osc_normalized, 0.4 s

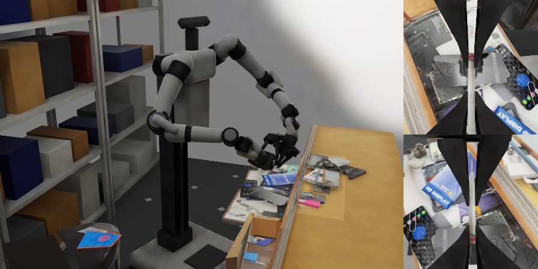R 490 -41 143, 9 74 -67, 99 -11 1, 6. L 495 10 137, -6 -64 -76, -99 10 0, 7. Base. Camera 1297 -1430 862, -61 72 -34, 76 65 0

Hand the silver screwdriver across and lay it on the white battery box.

[0.000, 0.000, 0.000, -0.002, -0.003, 0.000, 0.28, 0.000, 0.000, 0.000, 0.000, 0.000, 0.000, 1.00, 0.000, 0.000, 0.000]
